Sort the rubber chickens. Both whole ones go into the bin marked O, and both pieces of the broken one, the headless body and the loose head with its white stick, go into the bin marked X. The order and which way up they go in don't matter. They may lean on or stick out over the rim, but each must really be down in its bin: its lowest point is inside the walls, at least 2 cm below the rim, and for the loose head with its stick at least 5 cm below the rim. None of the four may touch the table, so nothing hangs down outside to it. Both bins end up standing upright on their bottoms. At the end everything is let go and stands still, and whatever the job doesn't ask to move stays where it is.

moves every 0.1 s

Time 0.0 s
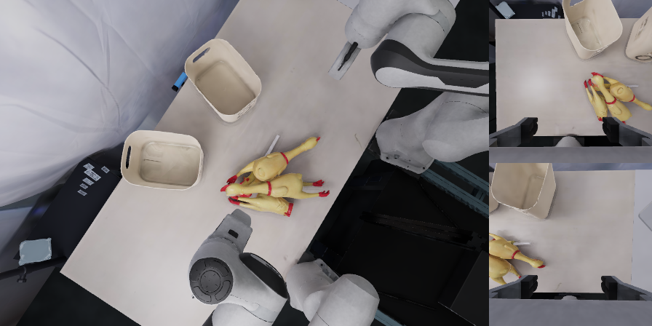C584 R574697347502600499553500585079e670610285 L493695223500600500553500585079e589611159

R495503493500499500477 L502508498503500496500
R491507487499497500477 L505516496506500493500
R484511478499496501492 L507527493510499488500
R481514476498496501510 L507531493512499487500
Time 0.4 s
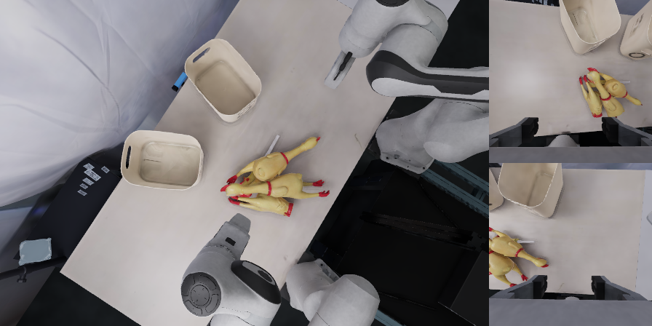C584 R570700341502600498549501587055e669609287 L495702221512599510551485585078e586610158

R479514474499495501500 L507533492512499485500
R480514474498495500500 L507532492512499486500
R480513474499496501500 L507531493512499486500
R481513474498496501500 L507531493513499486500
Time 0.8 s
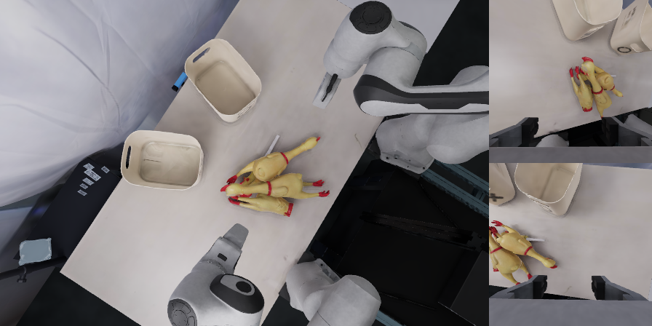C584 R563705330501600496542503591055e664607291 L499715217532591527544461581078e575607159

R480513474499495501500 L507532493512500486500
R480514474498495500500 L506531493512499486500
R479513475498496501500 L507531493512499485500
R479513474498496501500 L506530492513499485500
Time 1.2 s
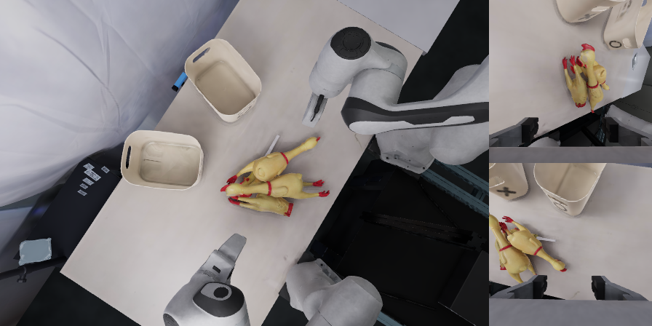C584 R555710319501600493535506594055e657604295 L503728213549576543532439573078e560605166

R480513475499495501500 L504526493510500488500
R480513473499495500500 L502521495508500491500
R480513474498496500500 L500509499504500495500
R480513474498496501500 L499503500
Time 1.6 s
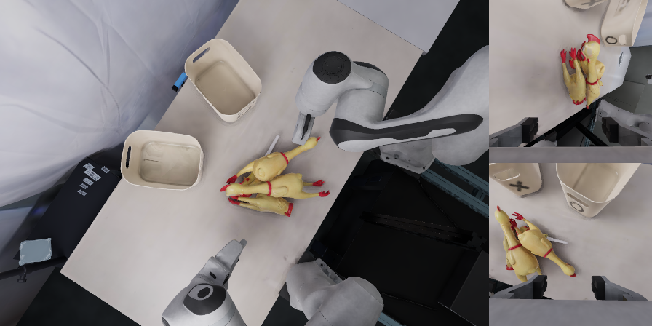C584 R548716308501600492528508596055e648603297 L504735212557566549525429567078e546605175

R480514474498495501500 L498499501
R480514474498495501500
R480513474498496500500
R479513475498496501500
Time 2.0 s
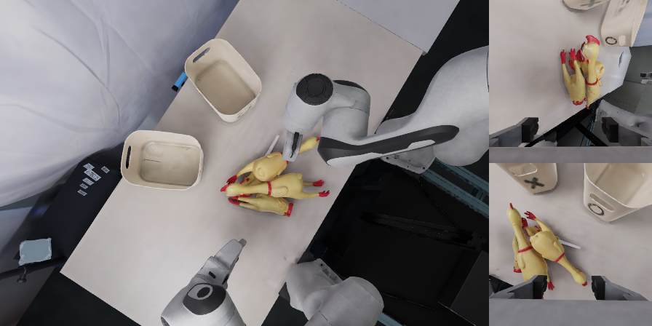C584 R541720299501599490521510597055e639603299 L504735212557566549525430567078e546605175

R480513474499495500500
R480514474498495501500
R480513474499495500500
R479513475499496501500
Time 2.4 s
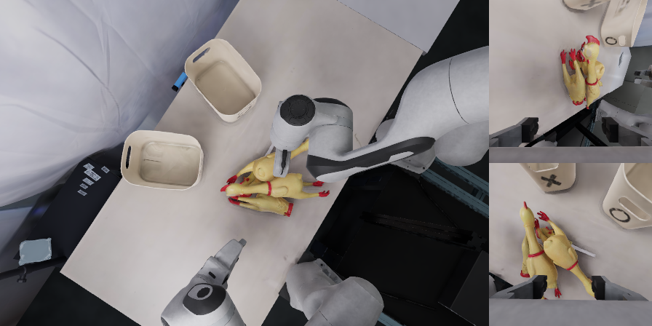C584 R533726287501599488513512598055e626604300 L504735212557566549525430567078e546605175

R480513474499496501500
R480514474498495501500
R481514475498495500500
R479514475499495500500
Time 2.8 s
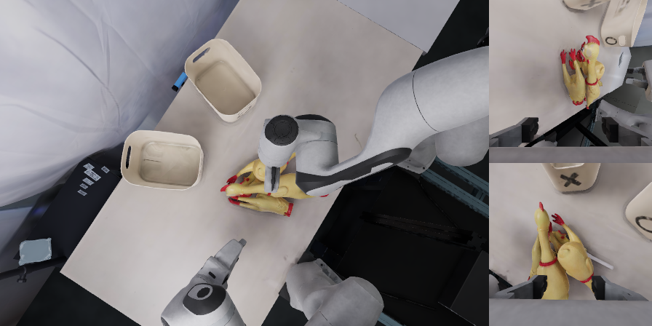C584 R525732276501599485505515599055e615608301 L504735212557566549525430567078e546605175

R479514475499495501500
R481513475499496501500
R488508485
R490506489500498500500
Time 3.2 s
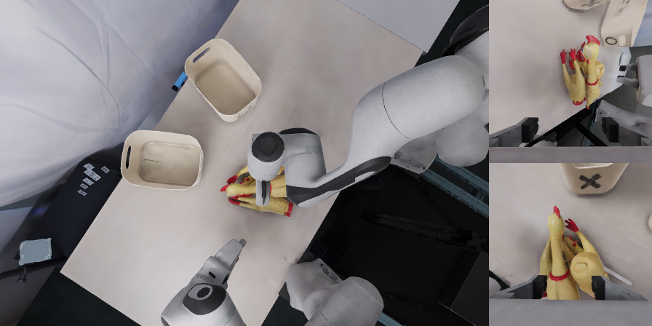C584 R519736267501599484500516599055e605612300 L504735212557566549525430567078e546605175

R490506489499497501500
R489508486499497501500
R491508489
R495504495
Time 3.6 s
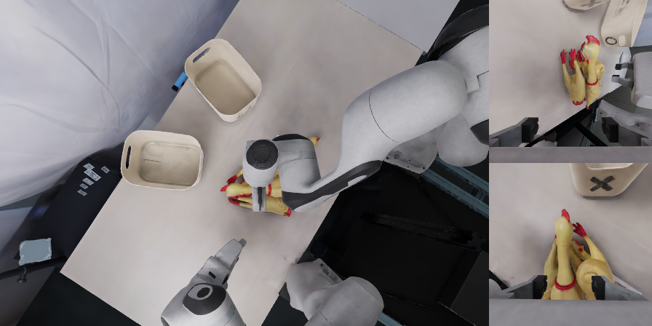C584 R516738263501599483497517598055e601614300 L504735212557566549525430567078e546605175

R495502495500499500500
R495503496
R494505495
R495505495500499500500
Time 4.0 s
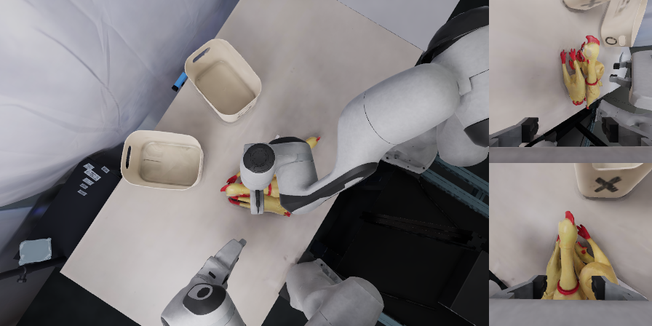C584 R515739261501598483495517598055e599615300 L504735212557566549525430567078e546605175

R495503494
R495503495500499500500
R497502498
R498502501
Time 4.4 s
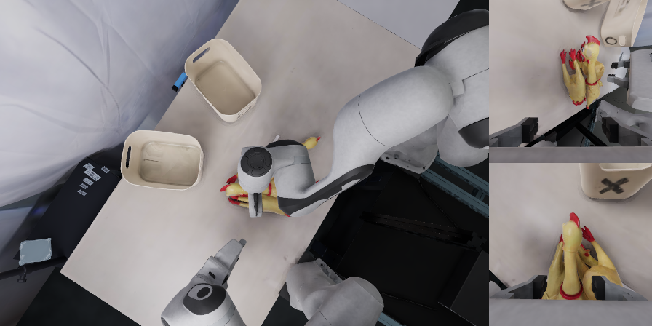C584 R514740259501598482494518598055e598616299 L504735212557566549525430567078e546605175

hold
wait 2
R500507500
R501514499500499501500
R501525496
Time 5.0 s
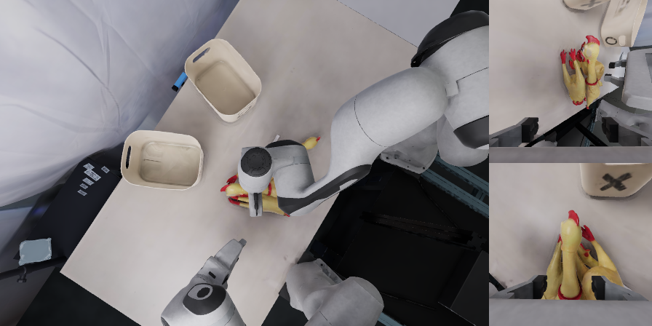C584 R514743259501598483493518598055e596618299 L504735212557566549524430567078e546605175

R501531495500499501500
R500529495
R498525496
R498517497
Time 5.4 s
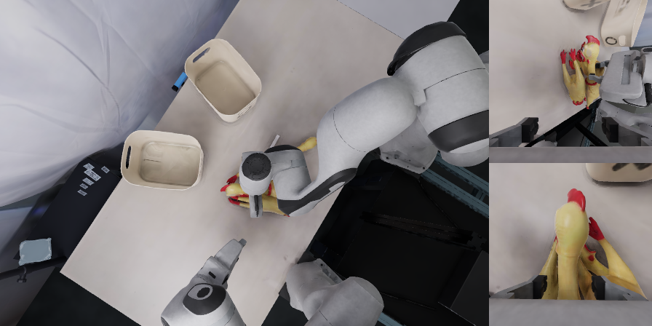C584 R514754257501598482493518598055e589623298 L504735212557566549524430567078e546605175

R499514497
R499507498500500500460
R499503499500500500460
R499500500500500500460
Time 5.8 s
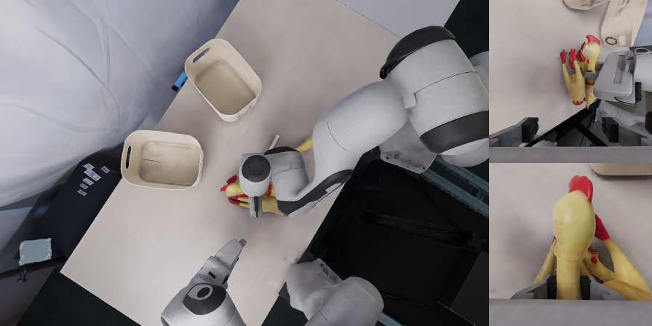C584 R514757256501598482492518598026e587625298 L504735212557566549524430567078e546605175

R500500501500500500474
R500500501500500500475
R500500501500500500476
R500500500500500500476
R500492500
R500485500
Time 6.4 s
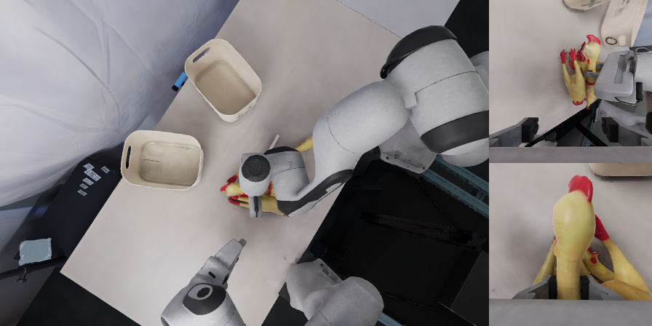C584 R514757256501598482492518598024e587624298 L504735212557566549525430567078e546605175

R500472500
R501465499500501500490
R500463499501501500490
R500464499501502500490
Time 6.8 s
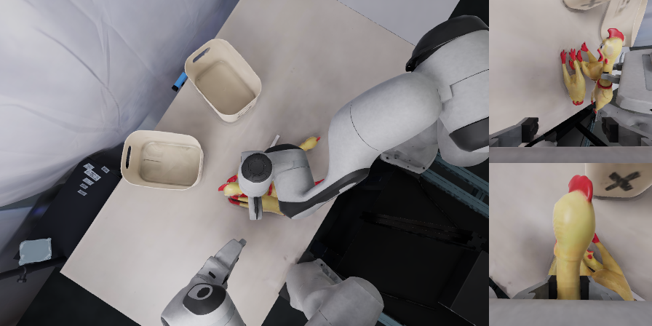C584 R513742257500599484493516598024e596617298 L504735212557566549525430567078e546605175

R498467501502502500490
R496466502
R492467506503500501490
R489468509503500502490
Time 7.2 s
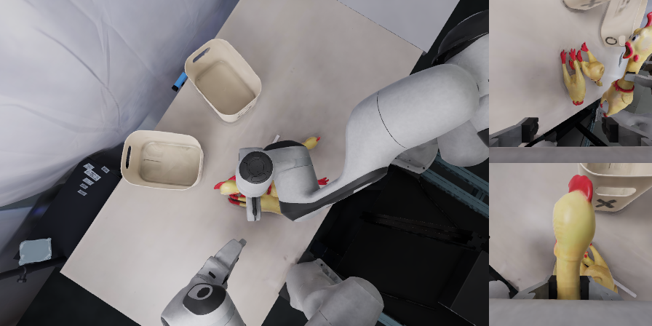C584 R511730258499599486494514599024e603613298 L504735212557566549525430567078e546605175

R487472513504499502490
R485474515503499502490
R482476518503498502490
R481478519503497503490
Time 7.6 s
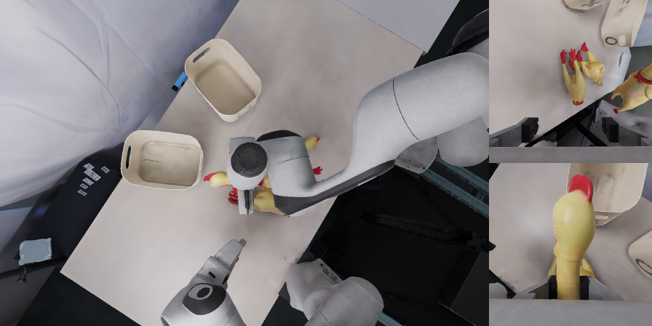C584 R504718265495600491491508599024e607611299 L504735212557566549525430567078e547605175

R481481520504496503490 L504502507496500503496
R480483521504496503490 L508504514491500506500
R480484522503496503490 L514505523485500509500
R478485523503496503490 L516505525484500510500
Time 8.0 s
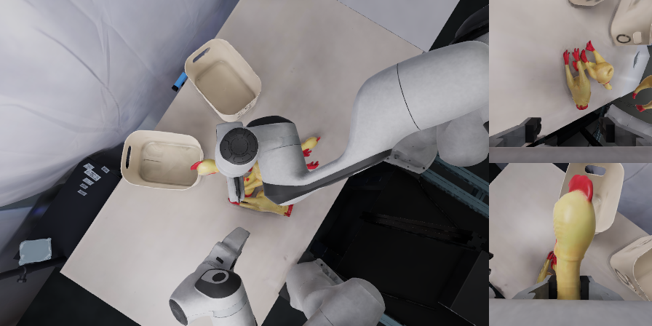C584 R496711274491599496485502599024e606611301 L507737218550577539530442576071e551604173

R478487522503496504490 L516506524483501511500
R478487522503496504490 L516507524483501510500
R478488523503495504490 L516506523483501510500
R478488524503495504490 L516506523483501510500
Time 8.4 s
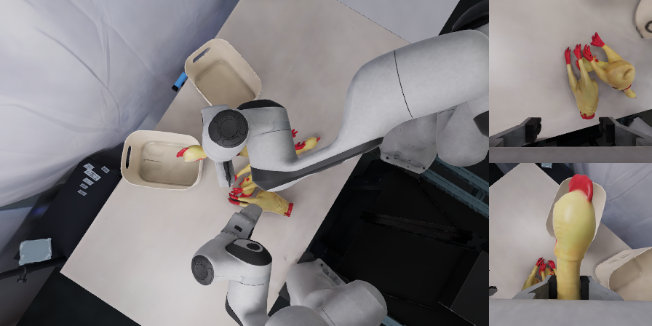C584 R487705284485599500478497598024e604612303 L513740228539590517538467586071e556604175

R477490524502496504490 L517506521484501512500
R477490523502496504490 L518507520484502512500
R477491524502496505490 L521507517485501513500
R477492524502497506490 L522507516486501514500
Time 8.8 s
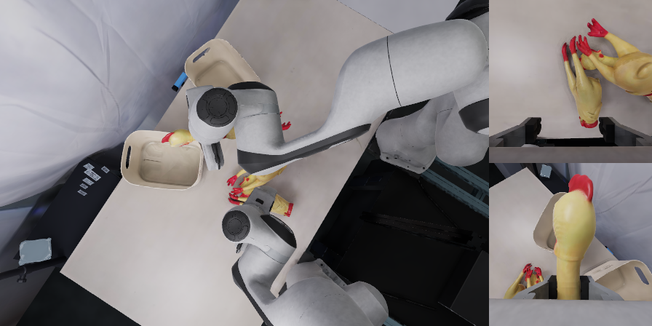C584 R477701294478598502473492596024e601614305 L521743236523597496544494590071e558604181

R478494525501497506490 L524507515488501516500
R478495526501497506490 L525509513488500517500
R478496526501497507490 L526510512491500519500
R479497524500498507490 L524510510493500518500
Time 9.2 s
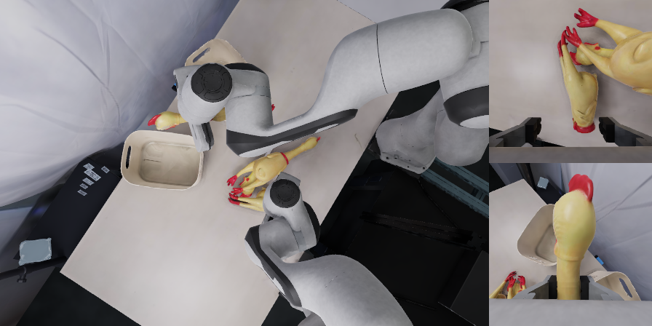C584 R469699306469595503471488595024e598616308 L533746242500598481543518588071e561604186

R487499514500499504490 L514506505497500512500
R490500510499499503490 L511506503498500510500
R492499508499499503490 L510505503499500510500
R492500511499499504490 L515507504498500510500
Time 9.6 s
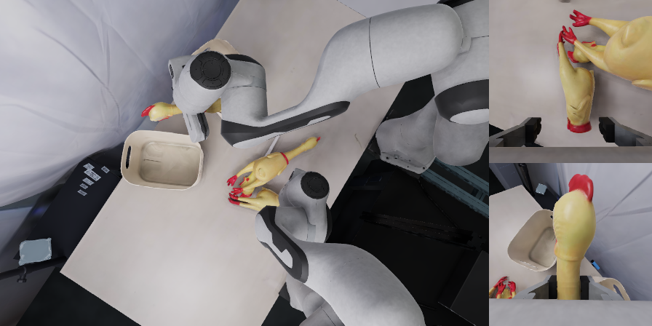C584 R465699311465594502470486594024e596618310 L539749244485596477540527588071e562605190

R493501509 L512505504499500508500
R495501502 L504502502499500505500
R496500500499499501490 L503502501500500505500
R497500501 L504502500499500504500
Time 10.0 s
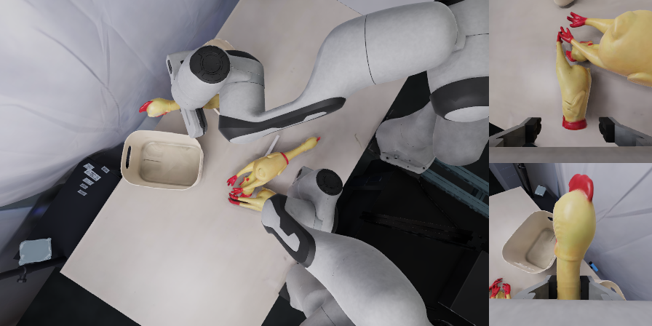C584 R463699313463593502470486594024e595618311 L541750245478595476538531587071e561605192

R497500502 L506503501499500505500
R497500502500500502490 L506503502499500505500
R497500502 L505502502500500505500
R498500502 L505503501500500504500
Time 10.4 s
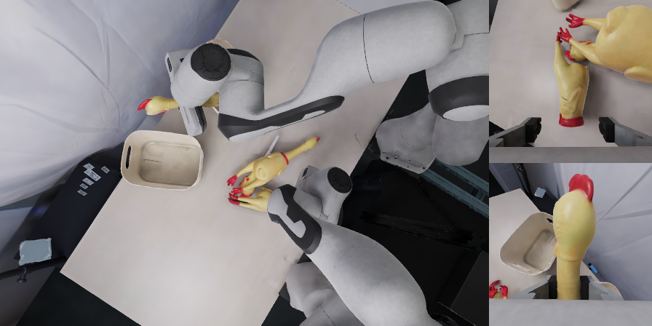C584 R462699314461592502470485594024e594619312 L544751245472593476537534587071e560606195

L502501500
hold
R499500498
R499500498
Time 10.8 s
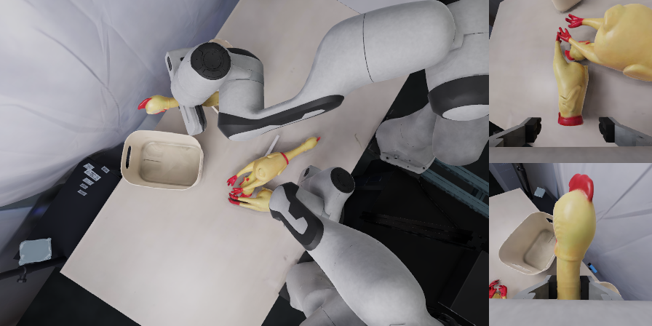C584 R462699314461592502470485594024e594619312 L545751245471593476536534587071e560606195

hold
hold
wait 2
R497504508499500502490 L498506498
R494507517499500504490 L496513497
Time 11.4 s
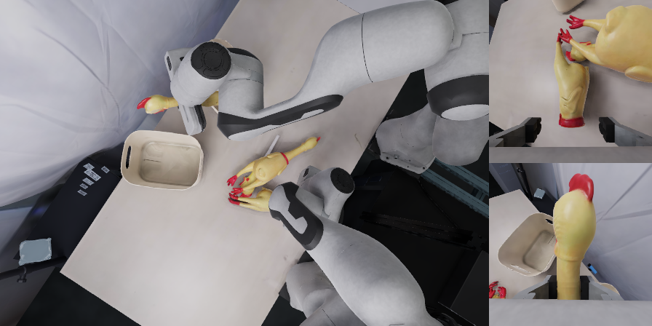C584 R461700316460591502470485594024e594619313 L544752245470592476536535587071e558606197

R492513527498500506490 L493523494
R491516529498500507490 L491529494500501499500
R491517528497500509490 L491527495
R491517528496501510490 L493525496
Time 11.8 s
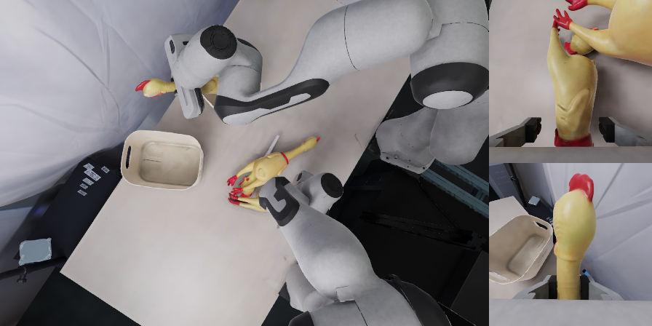C584 R457706328450586499473485595024e590623319 L541762242471592475537535586071e546611206

R492518528496501510490 L494518498
R492518528497500509490 L496515497
R492520526498499507490 L498508499500500500460
R492521526499499505490 L500503500500500500460
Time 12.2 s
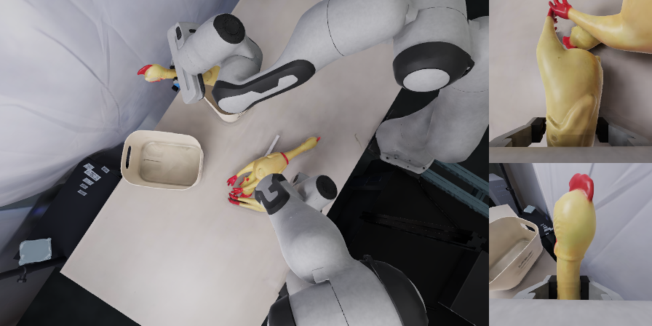C584 R454713339441581497475486596024e587629326 L539767241471592476537535586059e541614211

R494523518500498502490 L501500501500500500460
R495523510 L501500500500500500460
R497520502501499500490 L501500500500500500460
R498516501 L500500500500500500460
